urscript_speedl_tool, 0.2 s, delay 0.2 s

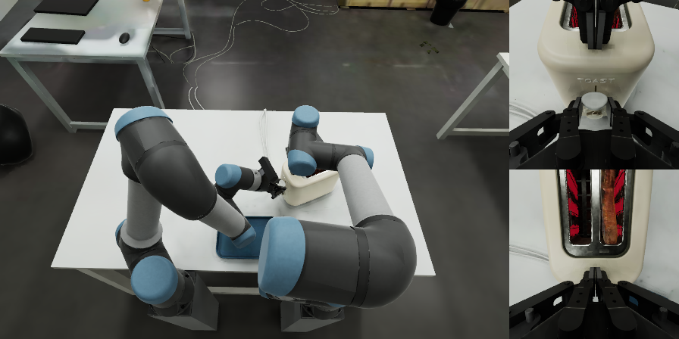R 148 879 559, 0 100 1, 40 1 -92, 1. L 100 952 538, 65 71 28, 40 -1 -92, 31. Camera 1065, 0 84 54, 100 0 0

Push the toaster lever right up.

speedl(in_tool([0.000, 0.000, 0.000, 0.00, 0.00, 0.00]), a=5) # right
rq_move(255) # right
speedl(in_tool([-0.003, 0.000, 0.001, 0.00, -0.01, -0.01]), a=5) # left
rq_move(205) # left
